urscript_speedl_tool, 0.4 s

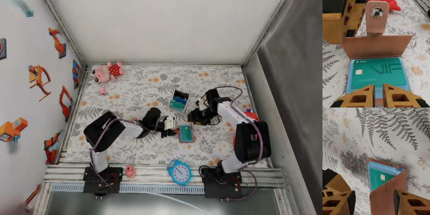R 161 868 390, -57 82 1, 82 57 -3, 40. L 81 884 345, 92 39 -3, -3 -1 -100, 6. Camera 946, -1 87 48, 100 1 0

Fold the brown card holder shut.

speedl(in_tool([-0.009, -0.014, 0.026, 0.18, -0.01, 0.00]), a=5) # right
rq_move(146) # right
speedl(in_tool([0.000, 0.000, 0.000, 0.00, 0.00, 0.00]), a=5) # left
rq_move(239) # left
